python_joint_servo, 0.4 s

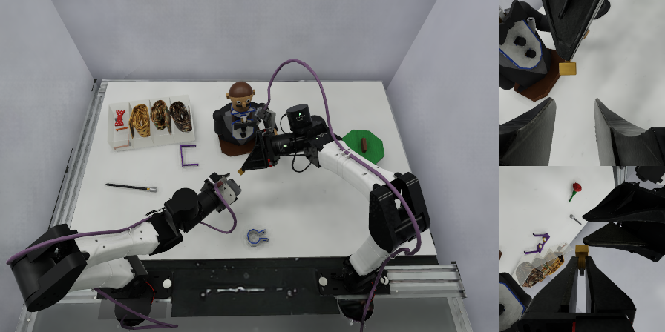R joints 27 94 67 -13 -54 16, 283 -3 186, 4 92 -38, -63 32 71, 8. L joints -54 67 20 41 -8 19, 245 35 158, 70 -71 -10, -69 -64 -33, 38. Camera -170 17 962, 50 -3 -87, -2 -100 3
right.servo_j([0.465, 1.635, 1.174, -0.232, -0.943, 0.274])
right.gripper.move(0.008)
left.servo_j([-0.939, 1.162, 0.348, 0.718, -0.147, 0.323])
left.gripper.move(0.038)

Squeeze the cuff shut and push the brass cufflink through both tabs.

right.gripper.move(0.000)
left.servo_j([-0.928, 1.249, 0.421, 0.786, -0.136, 0.324])
left.gripper.move(0.039)
